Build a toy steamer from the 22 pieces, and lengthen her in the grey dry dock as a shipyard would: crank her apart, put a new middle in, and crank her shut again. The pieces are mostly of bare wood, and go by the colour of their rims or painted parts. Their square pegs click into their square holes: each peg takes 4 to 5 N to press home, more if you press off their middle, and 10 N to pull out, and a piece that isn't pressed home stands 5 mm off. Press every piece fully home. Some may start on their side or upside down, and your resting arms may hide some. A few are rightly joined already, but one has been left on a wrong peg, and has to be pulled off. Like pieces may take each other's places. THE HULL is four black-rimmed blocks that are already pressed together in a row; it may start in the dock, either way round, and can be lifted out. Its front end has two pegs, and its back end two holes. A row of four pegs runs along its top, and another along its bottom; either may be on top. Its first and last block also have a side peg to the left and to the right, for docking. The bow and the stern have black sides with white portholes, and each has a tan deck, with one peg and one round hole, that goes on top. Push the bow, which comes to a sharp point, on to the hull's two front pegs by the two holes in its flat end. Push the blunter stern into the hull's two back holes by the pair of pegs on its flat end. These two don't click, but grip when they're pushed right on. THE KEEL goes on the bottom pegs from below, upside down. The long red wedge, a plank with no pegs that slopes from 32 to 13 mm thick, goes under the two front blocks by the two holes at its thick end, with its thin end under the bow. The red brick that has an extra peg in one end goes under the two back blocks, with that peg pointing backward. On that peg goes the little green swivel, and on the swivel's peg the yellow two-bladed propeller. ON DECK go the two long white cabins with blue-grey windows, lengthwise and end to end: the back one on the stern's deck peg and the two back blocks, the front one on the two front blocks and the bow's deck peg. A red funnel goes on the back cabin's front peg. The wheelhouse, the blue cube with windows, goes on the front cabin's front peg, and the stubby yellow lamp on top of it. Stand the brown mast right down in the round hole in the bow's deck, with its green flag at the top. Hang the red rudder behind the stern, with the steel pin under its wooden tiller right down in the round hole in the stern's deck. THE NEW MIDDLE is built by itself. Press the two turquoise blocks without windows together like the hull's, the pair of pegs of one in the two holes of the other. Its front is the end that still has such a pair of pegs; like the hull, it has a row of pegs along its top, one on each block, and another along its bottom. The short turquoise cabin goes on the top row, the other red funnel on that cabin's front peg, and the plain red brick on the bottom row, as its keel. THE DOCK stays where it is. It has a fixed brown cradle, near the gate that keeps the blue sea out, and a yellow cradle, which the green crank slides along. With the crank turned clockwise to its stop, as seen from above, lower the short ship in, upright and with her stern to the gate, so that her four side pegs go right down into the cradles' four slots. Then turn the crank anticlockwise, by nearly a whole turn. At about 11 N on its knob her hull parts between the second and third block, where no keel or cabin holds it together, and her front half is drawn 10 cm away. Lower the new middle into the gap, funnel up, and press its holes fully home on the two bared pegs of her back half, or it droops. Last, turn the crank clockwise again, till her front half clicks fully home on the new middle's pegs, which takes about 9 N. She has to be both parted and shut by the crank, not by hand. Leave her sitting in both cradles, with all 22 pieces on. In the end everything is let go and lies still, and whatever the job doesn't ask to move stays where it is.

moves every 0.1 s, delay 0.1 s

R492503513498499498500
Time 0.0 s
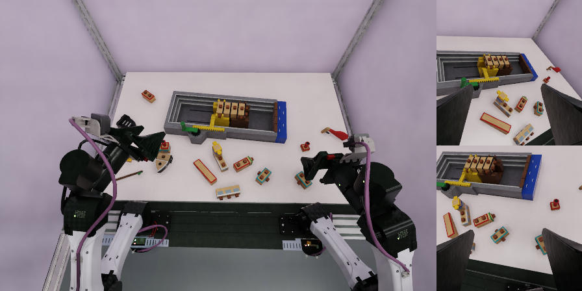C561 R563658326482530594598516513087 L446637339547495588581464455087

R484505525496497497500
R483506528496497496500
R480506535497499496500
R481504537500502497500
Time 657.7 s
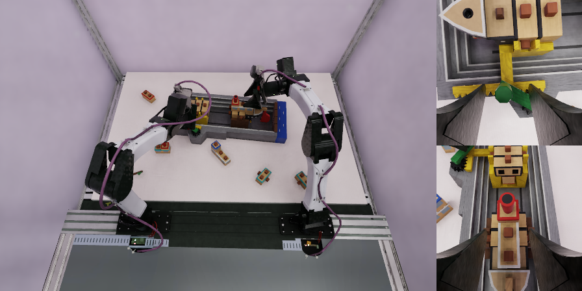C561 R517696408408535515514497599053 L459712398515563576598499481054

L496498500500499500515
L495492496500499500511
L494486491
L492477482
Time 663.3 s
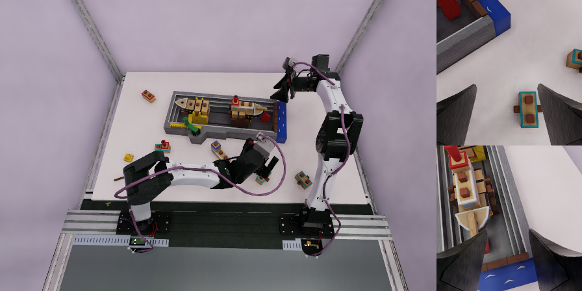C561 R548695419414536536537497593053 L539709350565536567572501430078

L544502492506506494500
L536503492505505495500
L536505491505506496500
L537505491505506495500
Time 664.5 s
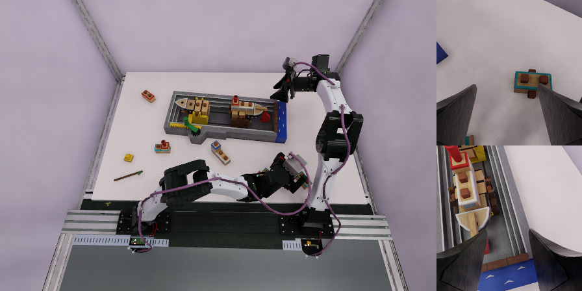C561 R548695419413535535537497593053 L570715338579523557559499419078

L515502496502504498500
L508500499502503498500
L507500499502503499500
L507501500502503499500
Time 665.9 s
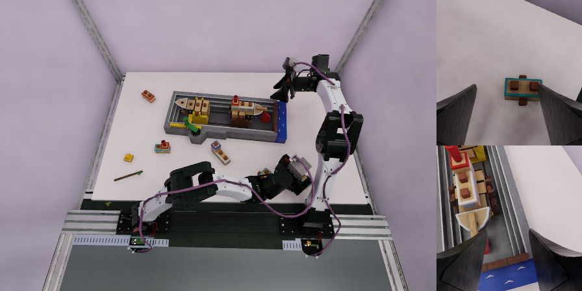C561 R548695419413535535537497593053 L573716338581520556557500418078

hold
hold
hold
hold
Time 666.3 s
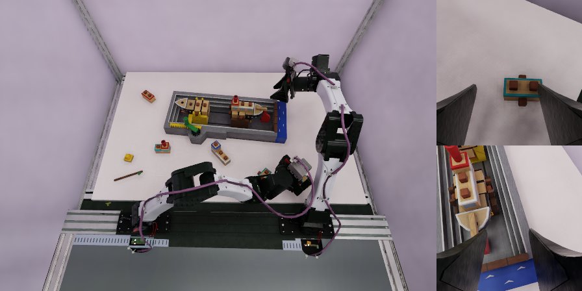C561 R548695419413535535537497593053 L574716338581520555556500417078

hold
hold
L500501500
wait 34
R510497492497505499521
R519494485494510497521
R528489476491515495527
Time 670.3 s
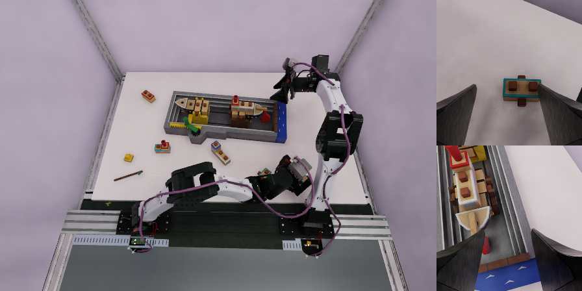C561 R548698416414536535538501593074 L574716337581519555556500417078

R537477474491519492514
R533473480494517492509
R532477476492518492500
R532487472488519493500
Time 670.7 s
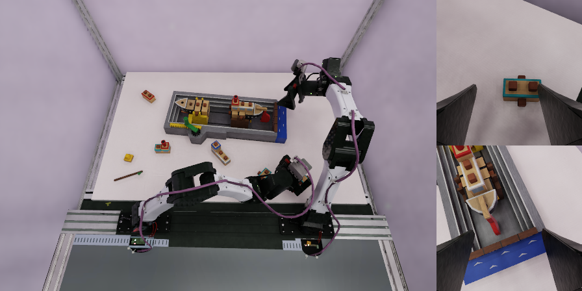C561 R557690411421542545551502586087 L574716337581519555556500417078

R528497472486518494500
R531494470486520494500
R532491468486521493500
R527492471487518494500
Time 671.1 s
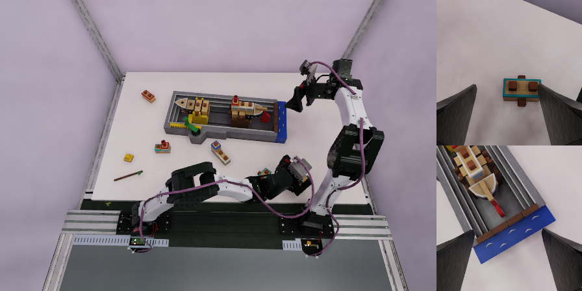C561 R564689403431551551563508577087 L574716337581519555556500417078

R529490469487520494500
R530492466486522494500
R525497470487519496500
R527494467487521495500
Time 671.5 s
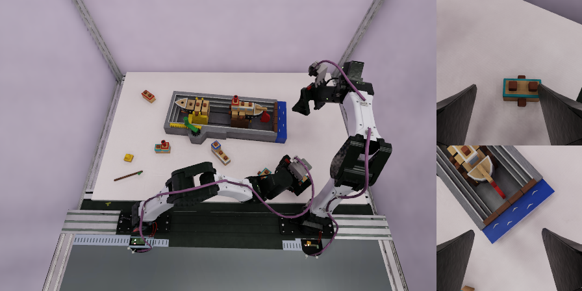C561 R571686395442559557575512565087 L574716337581519555556500417078

R528493465487522495500
R523497470488519496500
R525495467488521495500
R527495465487523495500
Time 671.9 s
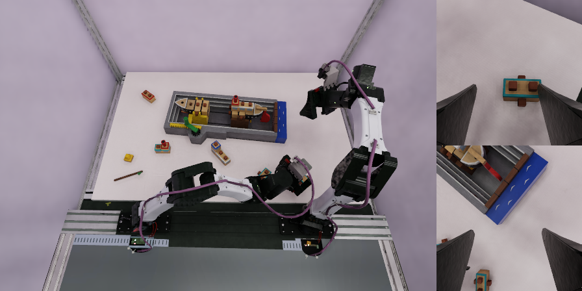C561 R577683387453565560585513551087 L574716337581519555556500417078

R530495460486527495500
R532494457485530495500
R531493456486531495500
R530495457486531495500
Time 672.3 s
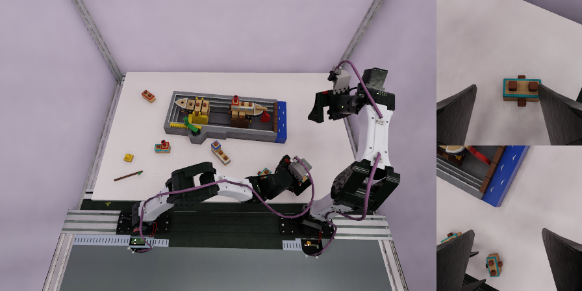C561 R585679377470572562595514530087 L574716337581519555556500417078

R530497457486531495500
R530498458486531495500
R529498459486532495500
R529498459487532495500
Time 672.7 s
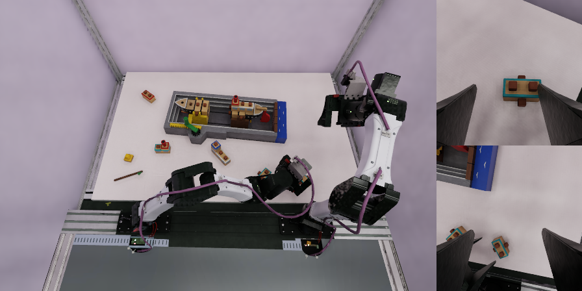C561 R592677367489579560599511504087 L574716337581519555556500417078

R529497460488532495500
R529496460489532494500
R522496470491525495500
R520496472493523495500
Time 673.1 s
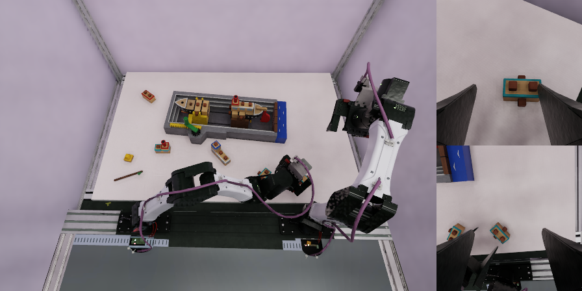C561 R598677357506585553597507478087 L574716337581519555556500417078

R519496475494522495500
R521494475495522494500
R517494479496518495500
R515495482496516495500
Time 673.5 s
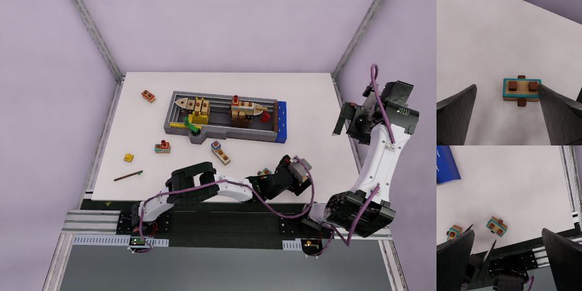C561 R602676352515586548593504464087 L574716337581519555556500417078

R514496484496514495500
R514495484497513495500
R514494484497513495500
R514494484498513495500
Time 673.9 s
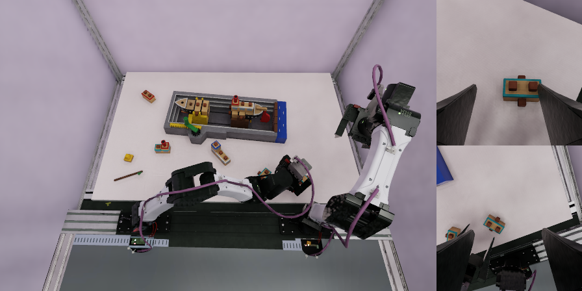C561 R604676349520587545590502456087 L574716337581519555556500417078

R513495485497512495500
R512495486498512495500
R511495488498510496500
R509496490498508496500
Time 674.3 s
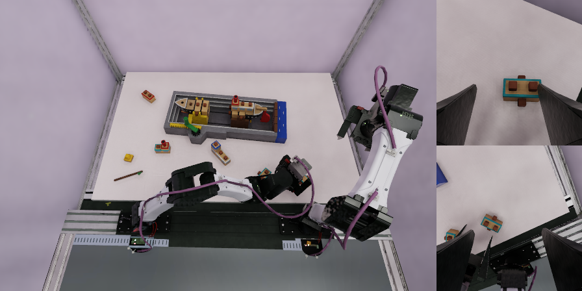C561 R605676347524587543587500451087 L574716337581519555556500417078

R509496492498507497500
R508496493498506497500
R508496494498506497500
R508496495499506496500
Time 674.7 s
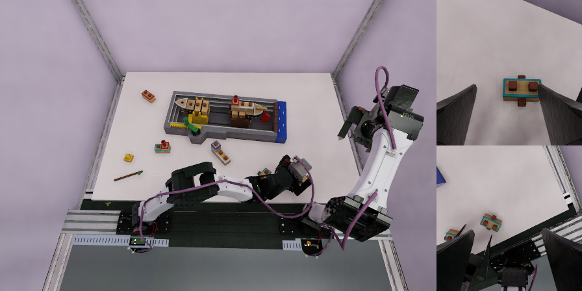C561 R605676346524588542586500450087 L574716337581519555556500417078

R508496495499506496500
R508496495499505496500
R508496496499505496500
R508496496499505496500
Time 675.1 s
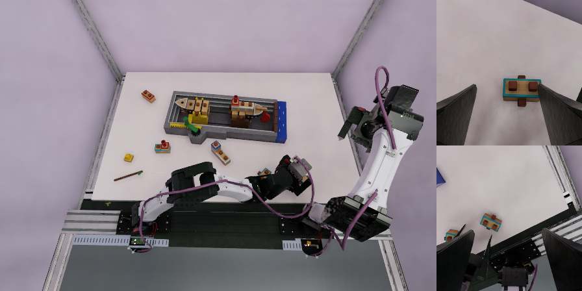C561 R606676346525588541586500449087 L574716337581519555556500417078

R508496496499505496500
R508496496499505496500
R507496496499505497500
R506496496499504497500
R505496497500503498500
R504496498
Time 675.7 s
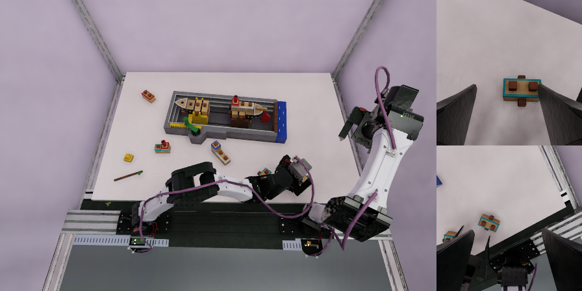C561 R607676345527588540585498447087 L574716337581519555556500417078

R503496498
R503496498
R503496498
R503496498
R503496498
R503495499
R502496499
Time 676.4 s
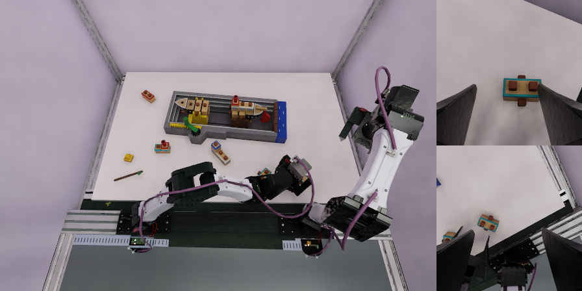C561 R607676345528588539584497446087 L574716337581520555556500417078

R501496500
R501496500
R501497500
R501497500
R500496501
R500496501
R500496501
R500497501
R500497501
R500497501
R500497501 L506501498500501499500
R500497501 L510502496500502499500
R500497501 L511502495
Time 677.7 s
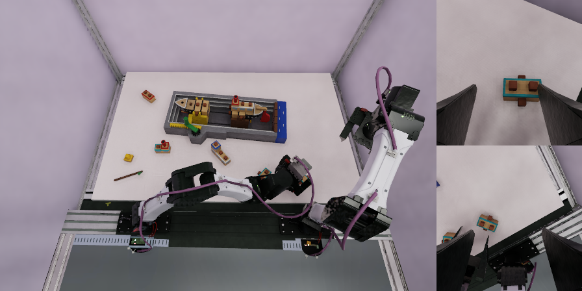C561 R607676345528588539584497445087 L574717337581520555556500417078

R500497501 L514499494501503498500
R500498501 L516492493501503496500
L519487492501504495500
L519487492501504495500
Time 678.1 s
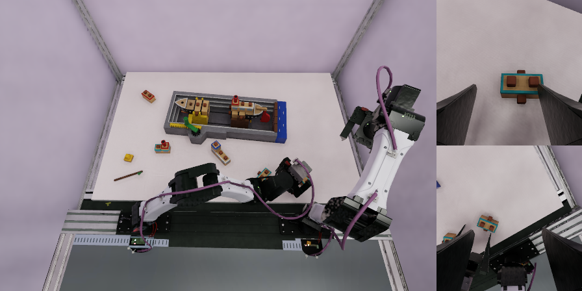C561 R608675345529587539584497445087 L575721337581522554555501417078

L517487494501503495500
L516488494501503496500
L516489494501503496500
L514488494501503496500
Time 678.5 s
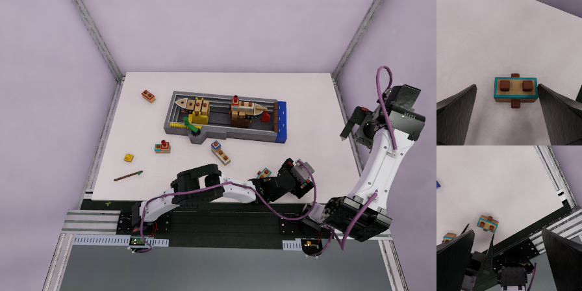C561 R608675345529587539584497445087 L578721336582520553554500416078

L512488495501503496500
L510489495501502497500
L509488496501502497500
L509488496501502497500
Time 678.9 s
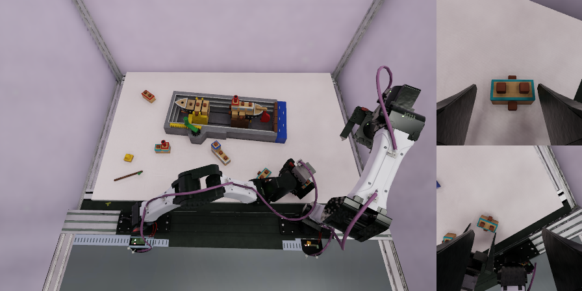C561 R608675345529587539584497445087 L579721335583520552553500415078

L509488497502502497500
L509488497502502497500
L509488497501502497500
L509489497501502496500
L509489496501502496500
L509488497501502496500
L509489497501501497500
L508489497501501497500
L508489497501501497500
L509494497501501497500
L509499497501501497500
L509502497501501497500
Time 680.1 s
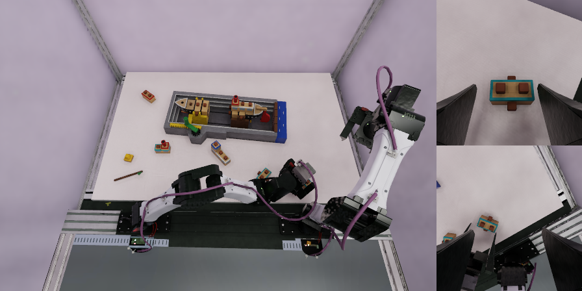C561 R608675345529587539584497445087 L579722335583520552553500415078

L509500497501501497500
L509496498501501496500
L509493498502501495500
L509494498502501495500
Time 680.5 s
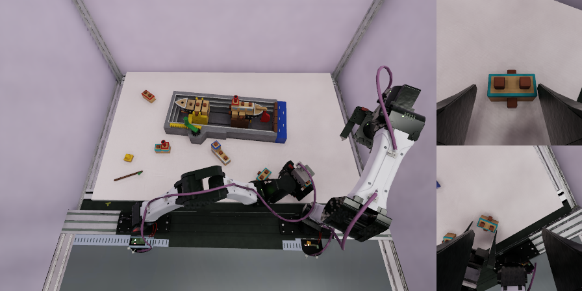C561 R608675345529587539584497445087 L579725335583521552553500415078

L508496498502501496500
L508496497501501497500
L507494497501501497500
L507491498501501497500
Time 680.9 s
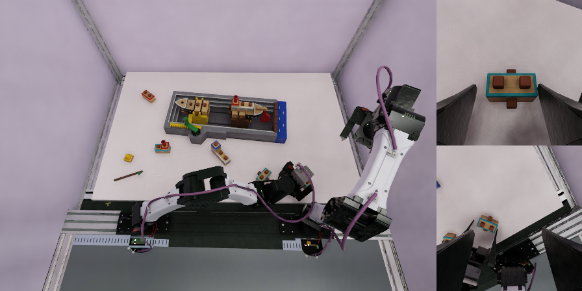C561 R608675345529587539584497445087 L579727335583520552553500415078

L507490498501501497500
L507490497501501497500
L507490498501501497500
L507490497501501497500
L507490497501501497500
L507490497501501497500
L507490497501501497500
L507490497501501497500
L507491498501501497500
L506491499501501497500
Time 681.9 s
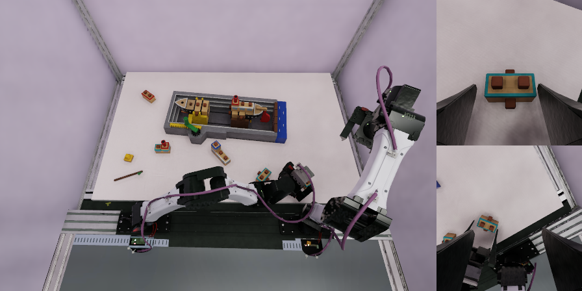C561 R608675345529587539584497445087 L580726334583519552553500415078

L504495500
L502498501
L502499500
hold
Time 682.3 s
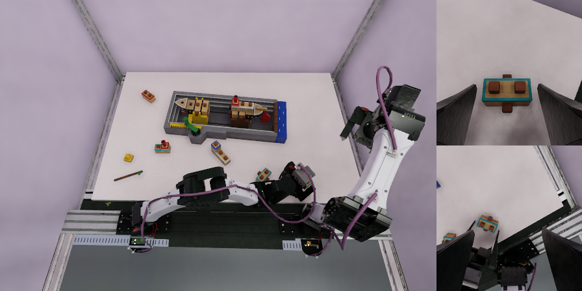C561 R608675345529587539584497445087 L581725334584518552553499415078

hold
L502499501
L502499501
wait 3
L501504500
L500509501
L500509501
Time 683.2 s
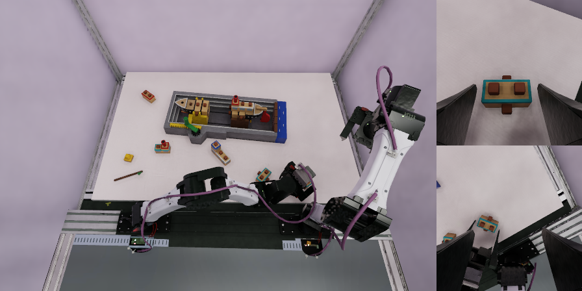C561 R608675345529587539584497445087 L581725334584517552552499415078

L499511501
L500509501
L500508501
L500508501
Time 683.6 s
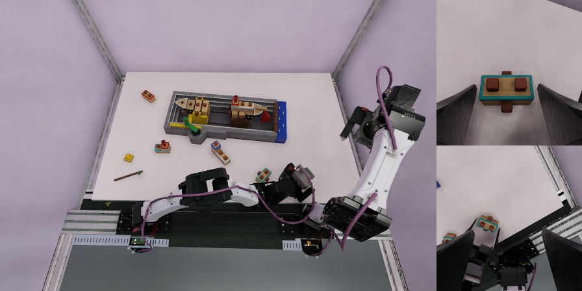C561 R608675345529587539584497445087 L581729334584518551552500415078

L500508501
L500508501
L500505501
L500503501
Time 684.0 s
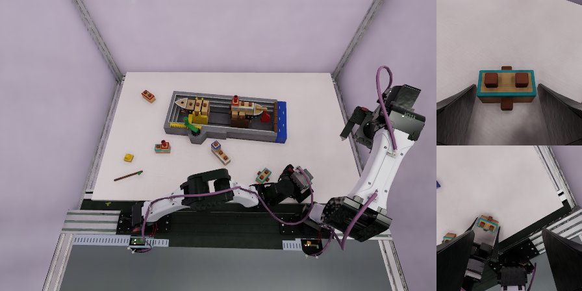C561 R608675345529587539584497445087 L581732334584518551552500415078

hold
hold
hold
hold
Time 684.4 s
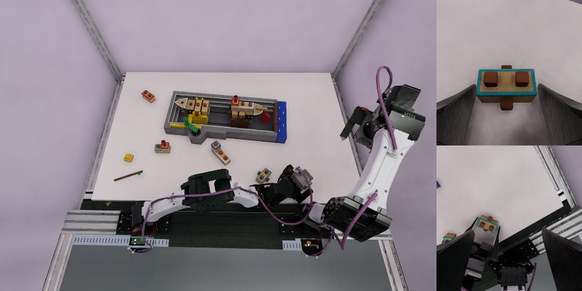C561 R608675345529587539584497445087 L581732334584517551552499415078

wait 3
L500501501500500500460
L499501501500500500460
L500501500500500500460
L500501500500500500460
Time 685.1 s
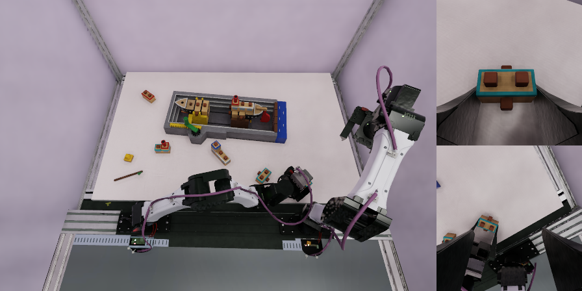C561 R608675345529587539584497445087 L581732334584517551552499415063

L500501500500500500460
L499501500500499500460
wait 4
L500494500
L500488500
L498475501
L495463503
L485455510500498502490
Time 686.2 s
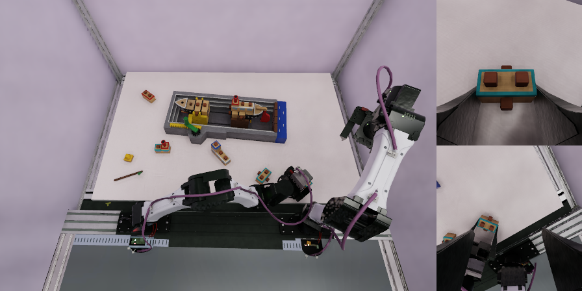C561 R608675345529587539584497445087 L581732334584518551552500415063

L476447517500496503490
L473449519500496502490
L467457526500494503490
L461470530500494506490
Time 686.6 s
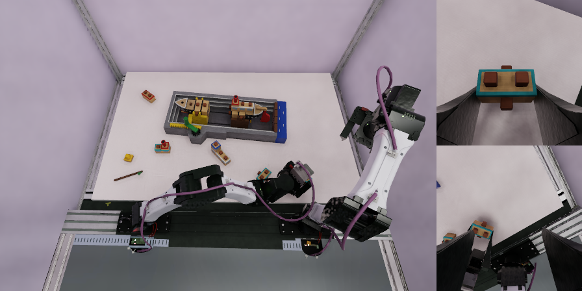C561 R608675345529587539584497445087 L577719338583518553554500416063

L455480531499493508490
L462484524499495507490
L463479523499495506490
L463475523499495505490
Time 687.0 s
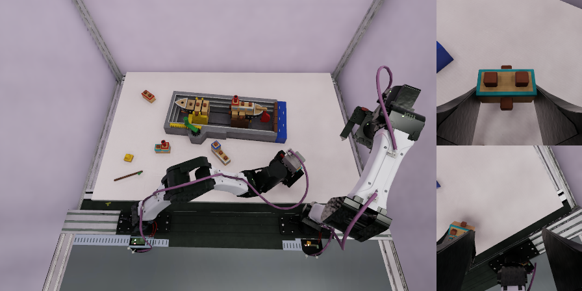C561 R608675345529587539584497445087 L567716346578524558560503420063

L458475525499495506490
L463476522499495505490
R495504499501497500500 L462477523499495505490
R489507499502493500500 L461479522498495506490
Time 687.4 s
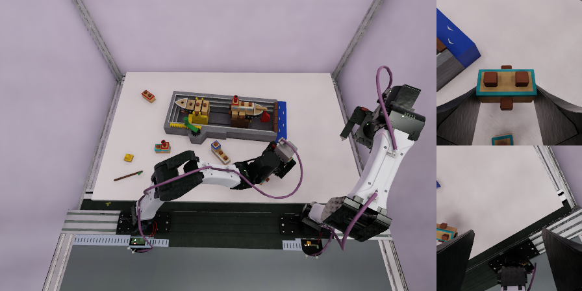C561 R608675345529587539584497445087 L558711354573527563564505423063

R484512498502490500500 L456482523497495507490
R485511500502490500500 L461483520498496506490
R482513502503487500500 L460482520498496506490
R480515504504485501500 L459482519497496506490
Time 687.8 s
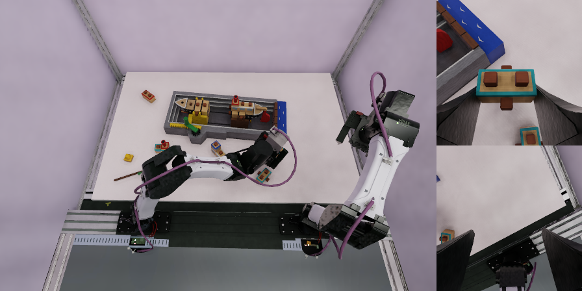C561 R604677343527587542586497450087 L549707362568531566568506427063

R475520503504482501500 L455483520497495507490
R479515504504485501500 L460485517497496506490
R478514505505484500500 L459484518497496506490
R478515505506483501500 L459486517496496507490
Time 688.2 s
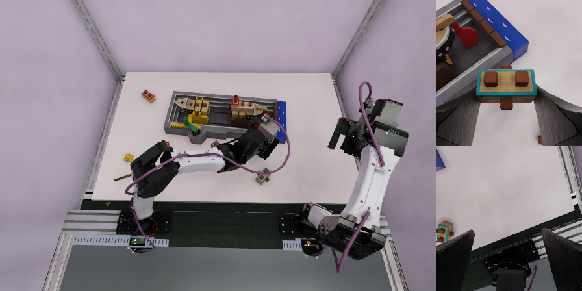C561 R597682342521585547592499461087 L539702369564535569571508430063

R474520504506481501500 L455485520496495507490
R478516504505484501500 L460485516497496506490
R478514505505484501500 L461480517497496505490
R477515506505483501500 L462478516497496504490
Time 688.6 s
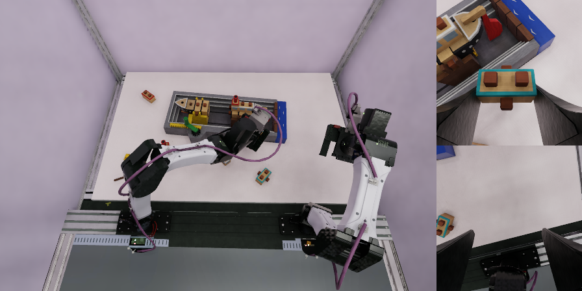C561 R590686341514584553596501473087 L529701376557542571574510434063

R474519505505482501500 L459475520496496504490
R477516504504484501500 L465473518497496503490
R477515504505484501500 L465470518498496502490
R477516504506483501500 L465470516498497502490
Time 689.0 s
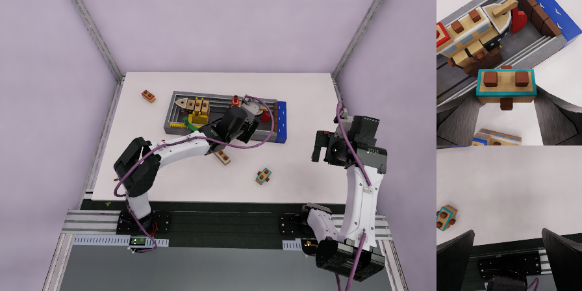C561 R584690341507582557599502486087 L519698384551547572578511438063

R473520503505481501500 L461470518497496503490
R477516503505484501500 L466473515498497502490
R473516504506482501500 L466471515498496502490
R469520504506480502500 L465472513497497502490
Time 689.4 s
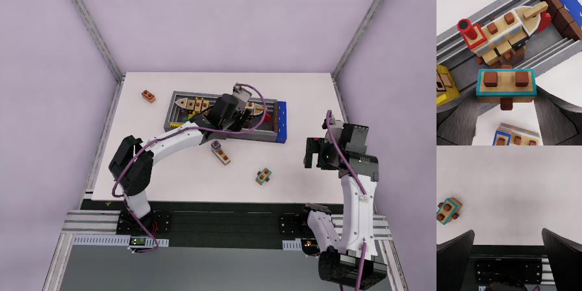C561 R577695340498580561600502500087 L510695391546551573581511442063

R471520503505481502500 L470474510497498502490
R468521502506479502500 L472476509498497501490
R466522502507478502500 L478481504
R470518503507480501500 L485484498
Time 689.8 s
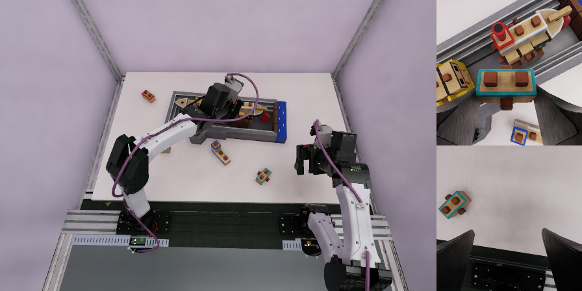C561 R568701338487577563598502518087 L503692396542554573582511444063

R467521501506479502500 L489484497
R466520503508479502500 L491482497
R472518503506482502500 L493482497
R467521501506480502500 L493481497
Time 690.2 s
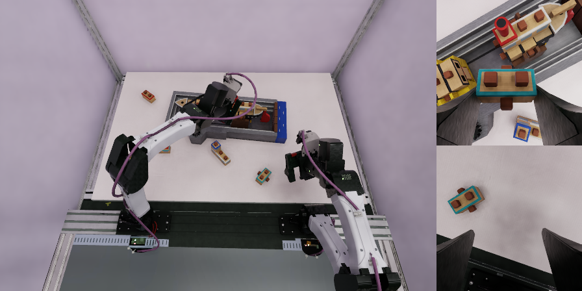C561 R558708336474574562593502537087 L502692395542555572582511443063

R466519502508479502500 L493481497
R471516502507482502500 L493481498
R471517501507482502500 L493481498
R474513504507484502500 L493481498
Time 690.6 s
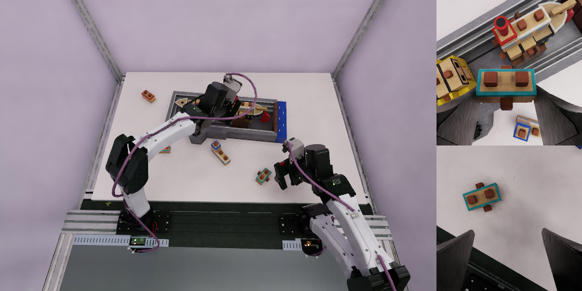C561 R551713335463571560586501551087 L502692395542556572581511443063

R473515502507483502500 L493481498
R478511501506486501500 L493481498
R481508502505488502500 L493481498
R483507503505490502500 L494482498
